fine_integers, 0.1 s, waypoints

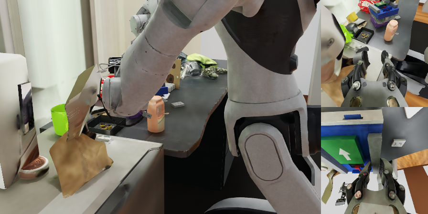R 415 -179 120, -26 21 -94, -63 -77 0, 22. L 309 258 180, 43 -80 -42, -88 -47 0, 34. Camera -169 1136 543, 36 -86 -35, -92 -39 -1
41495,-17923,12005,-28134,10026,4922,2238,30933,25816,18040,19440,-11688,12419,3360

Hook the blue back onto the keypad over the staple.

41200,-17753,11432,-28470,10151,3925,0,30911,25775,18056,19367,-11704,12378,3334
